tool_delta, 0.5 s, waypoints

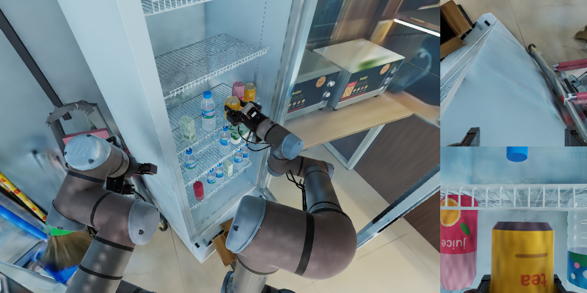R 46 511 709, -61 0 79, -79 0 -61, 62. L -284 594 439, -2 88 48, -100 -2 0, 87. Camera 1666, 0 73 68, 100 1 0

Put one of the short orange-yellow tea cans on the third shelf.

R524500551500500501459
